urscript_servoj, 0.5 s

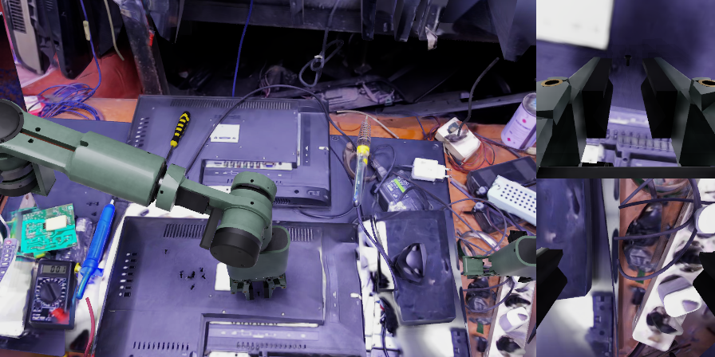R joints 116 -72 -65 -117 27 134 7, 400 -456 123, 24 1 -97, -2 -100 -1, 75. L joints -3 98 5 -78 -92 74 -111, 353 -37 108, 0 0 -100, 17 -99 0, 19. Camera 11 -75 967, 56 3 -83, 6 -100 0
servoj([2.0185, -1.2528, -1.1268, -2.0497, 0.4634, 2.3437, 0.1217]) # right
rq_move(0) # right
servoj([-0.0602, 1.7129, 0.0885, -1.3656, -1.6131, 1.3003, -1.9307]) # left
rq_move(191) # left

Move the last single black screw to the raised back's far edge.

servoj([2.0184, -1.2473, -1.1205, -2.0459, 0.4674, 2.3434, 0.1175]) # right
servoj([-0.0383, 1.7154, 0.1058, -1.3642, -1.5932, 1.2804, -1.9362]) # left
rq_move(186) # left
